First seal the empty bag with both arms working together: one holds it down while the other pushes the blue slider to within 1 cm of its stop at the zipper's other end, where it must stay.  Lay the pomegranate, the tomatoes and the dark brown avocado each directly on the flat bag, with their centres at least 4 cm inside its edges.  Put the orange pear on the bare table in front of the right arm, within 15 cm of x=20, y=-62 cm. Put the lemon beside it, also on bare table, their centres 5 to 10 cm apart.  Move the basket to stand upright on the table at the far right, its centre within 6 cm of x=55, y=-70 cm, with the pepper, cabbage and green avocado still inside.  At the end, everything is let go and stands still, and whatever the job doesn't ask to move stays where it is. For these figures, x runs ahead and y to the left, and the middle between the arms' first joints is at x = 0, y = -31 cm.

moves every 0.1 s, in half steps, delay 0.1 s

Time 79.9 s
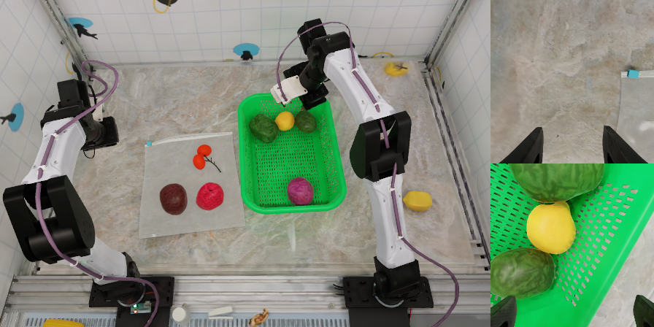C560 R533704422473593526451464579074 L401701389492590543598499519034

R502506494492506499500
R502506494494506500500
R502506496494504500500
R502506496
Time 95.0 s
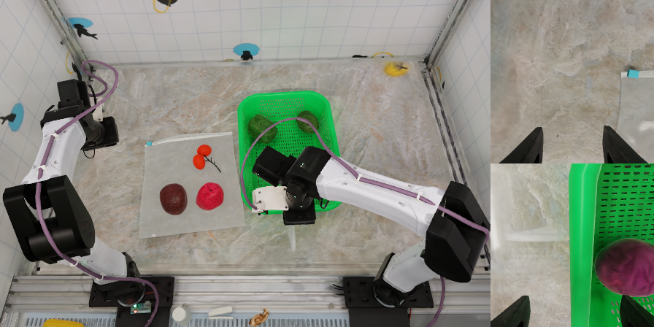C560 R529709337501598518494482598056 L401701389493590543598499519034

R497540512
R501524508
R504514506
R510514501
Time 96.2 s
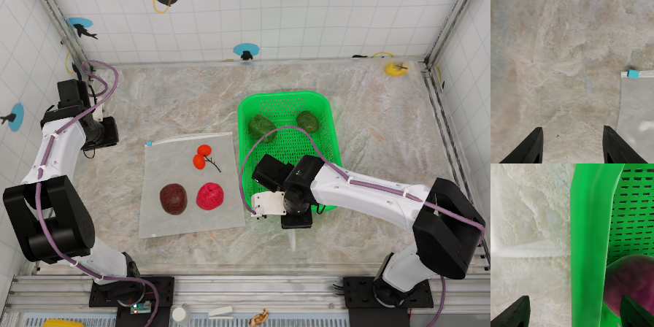C560 R528716338500598519494481598056 L401701389493590543598499519034

hold
hold
hold
R500498500502500500460
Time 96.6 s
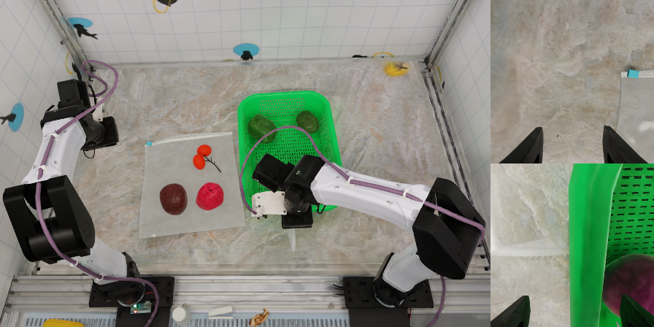C560 R528716338500598519494481598056 L401701389493590543598499519034

R500498500500500500460
R500498500500500500464
R498498498500500500483
R498498496500500500486
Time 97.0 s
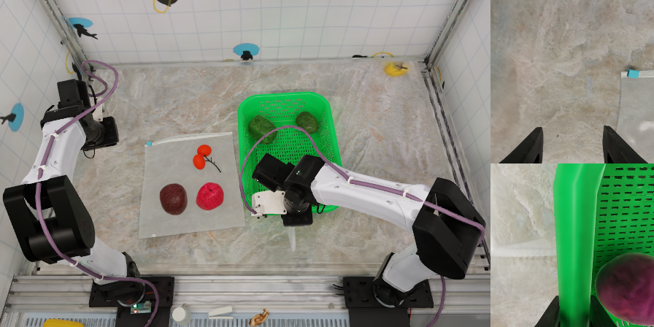C560 R528716339500598520494480598016 L401701389493590543598499519034

R498498498500500502486
R498498498500500502486
hold
hold
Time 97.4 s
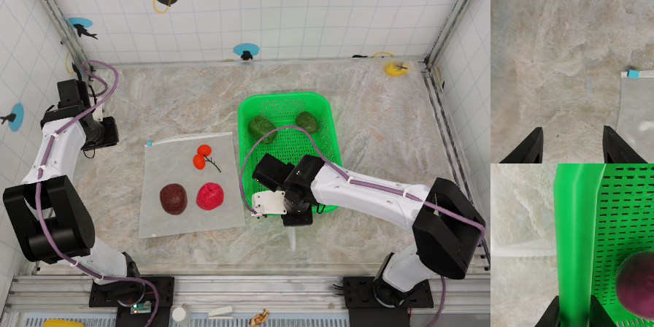C560 R528716339500598520494480598015 L401701389493590543598499519034

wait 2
R513498511
R527496522
R551496546
R568494561
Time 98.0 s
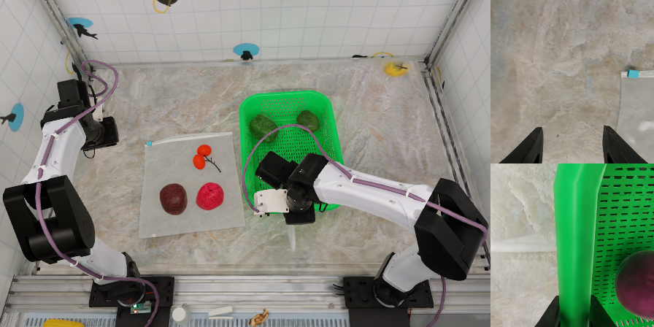C560 R530716341500598521494480598015 L401701389493590543598499519034

R578496565
R580498562
R578500557496492500490
R578502555496490500490
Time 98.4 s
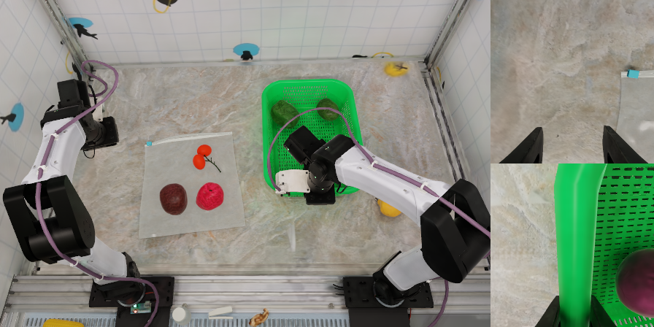C560 R544715353501598522498478598015 L401701389493590543598499519034

R581502552496490500490
R583502550494490502490
R583504550494490502490
R583504552496490502490
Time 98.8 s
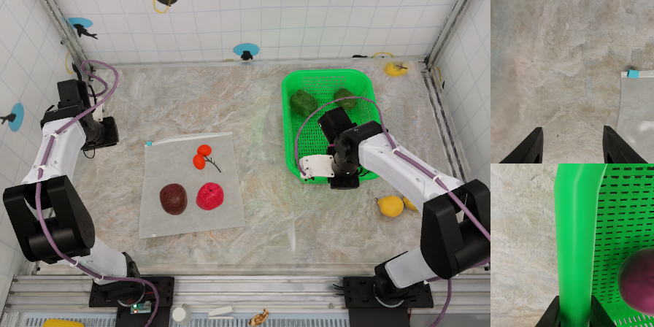C560 R559715362501598522498478598015 L401701389493590543598499519034

R581504554496488502490
R581504554496488502490
R583504552494490502490
R585504552494490502490
